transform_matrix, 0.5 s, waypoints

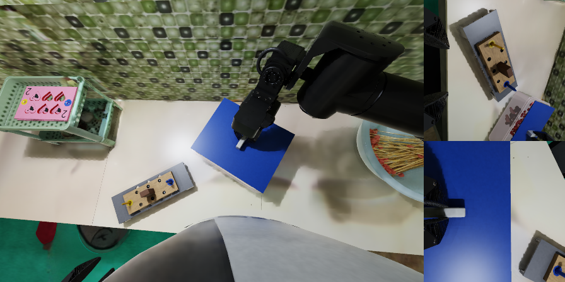R 283 -15 120, -30 16 -94, 49 87 0, 14. L -80 343 139, 66 -38 -64, -16 -91 38, 60. Camera 144 44 607, 26 8 -96, 6 -100 -6
right matrix: -0.821 0.489 -0.296 0.283 0.462 0.872 0.161 -0.015 0.337 -0.004 -0.942 0.120; gripper: 0.014
left matrix: 0.732 -0.159 0.663 -0.080 0.150 -0.911 -0.385 0.343 0.665 0.381 -0.642 0.139; gripper: 0.060

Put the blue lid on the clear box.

right matrix: -0.821 0.488 -0.297 0.282 0.460 0.873 0.161 -0.015 0.338 -0.004 -0.941 0.112; gripper: 0.000
left matrix: 0.731 -0.162 0.663 -0.080 0.149 -0.910 -0.386 0.343 0.666 0.381 -0.641 0.139
